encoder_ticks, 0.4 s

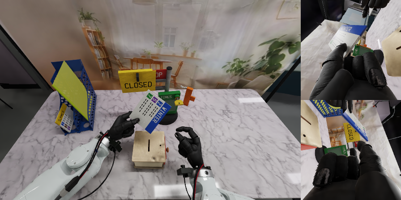R joints -88 -36 22 -118 24 -34 -66, 350 -119 242, 59 46 66, -80 28 52, 23, tips 19 -122 196, 20 -155 195, -3 -121 122, 12 -123 89, 27 -118 103. L joints 94 -47 -55 -113 -50 -6 6, 407 37 262, 31 -76 57, 69 -24 -69, 6, tips -3 133 209, -14 145 195, -22 118 121, -8 119 114, 8 117 107. Camera 90 -12 704, 68 0 -73, 0 -100 0
1046,1643,2299,702,2319,1665,1295,23,19,-122,196,20,-155,195,-3,-121,122,12,-123,89,27,-118,103,3113,1510,1421,767,1483,1983,2119,6,-3,133,209,-14,145,195,-22,118,121,-8,119,114,8,117,107

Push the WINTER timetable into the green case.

1054,1637,2300,698,2325,1679,1296,26,19,-122,196,20,-155,194,-3,-121,122,12,-123,89,27,-118,103,3103,1378,1476,800,1561,1909,2183,0,-3,133,209,-14,145,195,-22,118,121,-8,119,114,8,117,107
